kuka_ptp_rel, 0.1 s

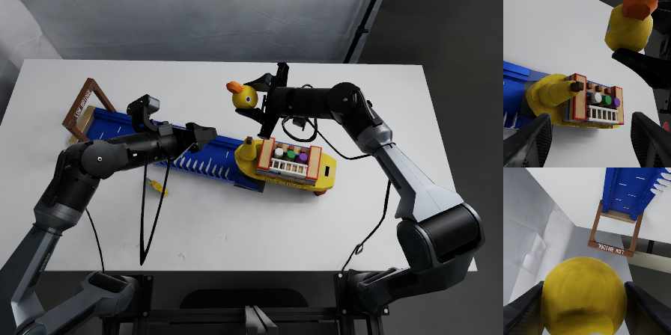R joints 38 100 -82 61 44 85, 389 -4 288, 37 80 -47, -93 27 -26, 52. L joints -23 71 -65 -38 47 -7, 291 91 298, 49 -65 -58, -15 -72 68, 58. Camera -6 2 851, 38 -2 -92, -1 -100 2

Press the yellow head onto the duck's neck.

R: PTP_REL {A1 1.00, A2 0.19, A3 0.16, A4 -0.38, A5 0.59, A6 0.16}
R: GRIP(11.1)
L: PTP_REL {A1 0.12, A2 -0.04, A3 0.03, A4 -0.06, A5 0.10, A6 0.10}
